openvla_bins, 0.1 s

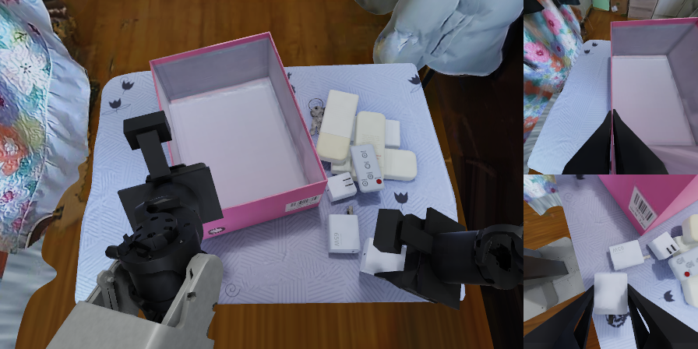R 173 117 490, -47 21 86, 28 -88 37, 47. L -118 5 481, -19 -34 92, 96 -26 11, 3. Base. Camera 551, -1 -40 -92

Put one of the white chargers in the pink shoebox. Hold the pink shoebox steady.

128 128 125 128 127 128 7 128 128 128 128 128 128 0 128 128 128
